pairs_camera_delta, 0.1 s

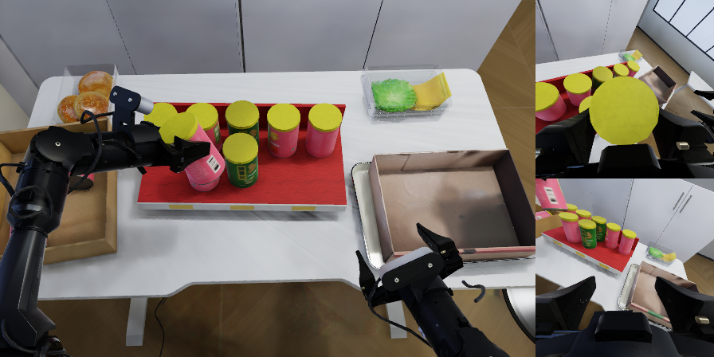R 196 107 648, -21 -54 81, 90 -43 -5, 99. L -133 -61 687, 69 -15 71, 71 32 -62, 68. Camera 846, 0 -48 -88

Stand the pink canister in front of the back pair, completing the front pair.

R: grip=+1 | L: position x=-44 y=+9 z=+2 rotation rx=+3.5 ry=-5.4 rz=+1.4 grip=-5
